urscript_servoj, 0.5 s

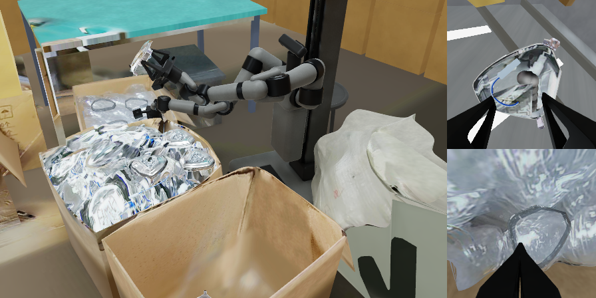R joints -30 -16 43 -72 -102 55 -59, 534 -436 352, 19 -38 -90, -2 -92 38, 0. L joints -96 30 -86 -82 -65 54 -4, 595 23 906, 75 -31 58, 53 80 -26, 67. Camera 838 1499 1514, -28 -78 -56, -94 34 0
servoj([-0.5301, -0.2841, 0.7537, -1.2517, -1.7874, 0.9616, -1.0295]) # right
rq_move(255) # right
servoj([-1.6797, 0.5221, -1.4972, -1.4282, -1.1293, 0.9496, -0.0633]) # left
rq_move(64) # left

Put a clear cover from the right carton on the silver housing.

servoj([-0.5387, -0.2526, 0.7607, -1.2242, -1.7614, 0.9537, -1.0288]) # right
servoj([-1.6825, 0.5279, -1.4951, -1.4301, -1.1275, 0.9432, -0.0590]) # left
rq_move(179) # left
